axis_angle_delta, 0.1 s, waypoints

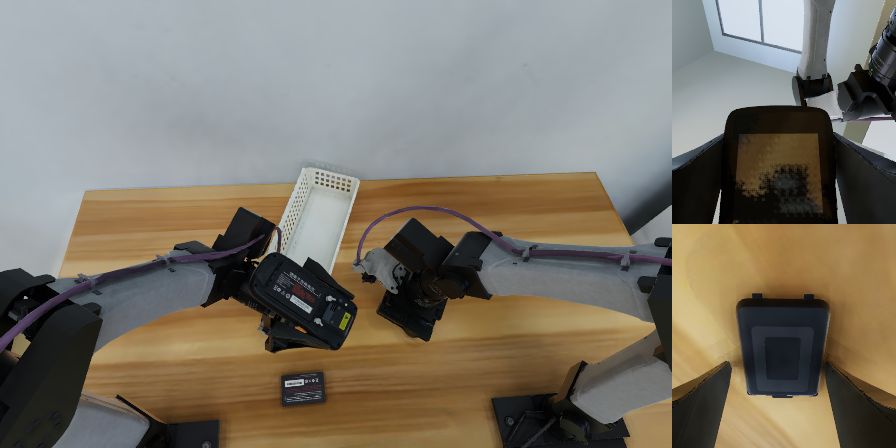R 190 -124 16, 11 22 -97, 87 -50 -2, 71. L 132 42 197, -49 -86 -11, 87 -49 -2, 75. Camera -47 72 742, 52 -7 -85, -8 -100 4

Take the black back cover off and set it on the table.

right position: 0.2 -0.1 1.6; rotation: -0.69 -0.39 -0.61 0.9; gripper: 7.1
left position: 0.0 -0.1 -0.1; rotation: -0.19 0.97 0.18 0.5; gripper: 3.4
